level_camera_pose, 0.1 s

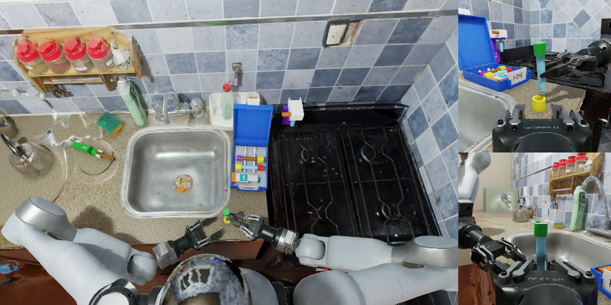R -22 1065 261, -90 12 43, 43 -3 90, 16. L -63 1113 245, 82 22 53, 54 1 -84, 48. Camera 1143, -2 90 43, 100 2 0
R495766315410512543543497590016 L484778311582522553554501416048

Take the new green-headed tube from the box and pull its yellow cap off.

R495765316410517541541494591000 L482774309582522552554500416048
